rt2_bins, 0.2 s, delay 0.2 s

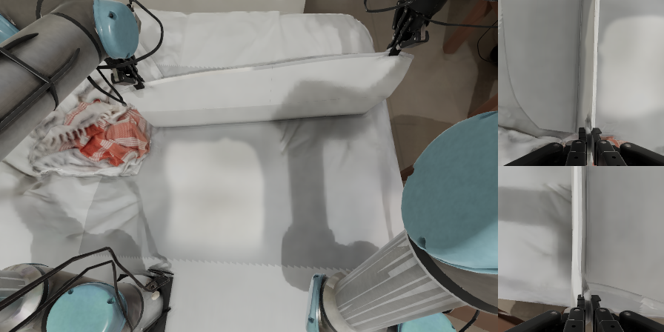R 620 -320 295, 1 1 -100, 99 13 1, 9. L 530 323 246, 3 -14 -99, -99 -16 -1, 9. Camera 81 1 757, 41 4 -91, 6 -100 -2

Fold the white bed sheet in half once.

0 128 128 128 128 128 128 255 128 128 128 128 128 128 255
